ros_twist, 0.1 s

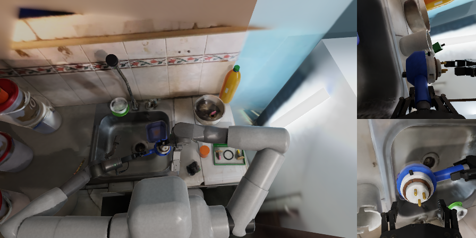R 350 11 329, 15 33 -93, -7 94 32, 71. L 337 120 274, 33 -90 -27, -15 -33 93, 24. Camera 42 -45 1238, 45 -2 -89, -8 -100 -2

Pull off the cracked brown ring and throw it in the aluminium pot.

right_twist: {linear: {x: 0.011, y: 0.021, z: -0.065}, angular: {x: 0.00, y: 0.00, z: 0.00}}
right_gripper: {position: 0.072}
left_twist: {linear: {x: 0.000, y: 0.000, z: 0.000}, angular: {x: 0.00, y: 0.00, z: 0.00}}
left_gripper: {position: 0.000}
